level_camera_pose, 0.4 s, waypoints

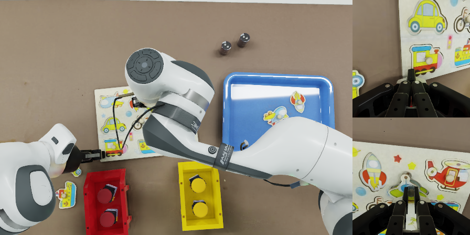R -52 834 159, 0 100 -1, 98 0 20, 12. L -218 847 6, 45 89 7, 89 -45 9, 1. Camera 867, 1 99 14, 100 -1 0
R487709290500600499598500520012 L446712252545589507589455509001

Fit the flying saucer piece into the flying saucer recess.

R488708290500600500598500520000 L445717251542590504590457509000
